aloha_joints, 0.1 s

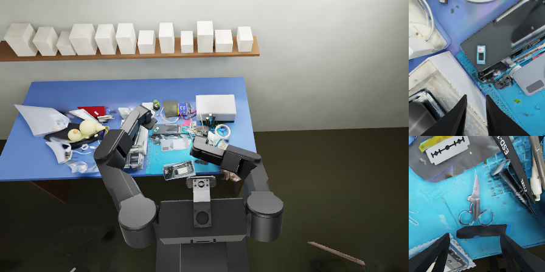R joints -51 5 76 -77 -61 -86 79, 436 -11 39, 1 0 -100, -32 -95 0, 61. L joints 67 -30 -73 48 63 -18 -72, 605 274 101, 14 0 -99, -59 -81 -8, 24. Camera -186 13 1287, 52 -3 -85, -5 -100 1
[1.165, -0.520, -1.270, 0.829, 1.103, -0.321, -1.252, 0.24, -0.893, 0.087, 1.333, -1.344, -1.072, -1.496, 1.372, 0.61]

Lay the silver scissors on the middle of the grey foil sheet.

[1.165, -0.520, -1.270, 0.830, 1.104, -0.321, -1.252, 0.23, -0.896, 0.083, 1.336, -1.337, -1.074, -1.491, 1.376, 0.62]
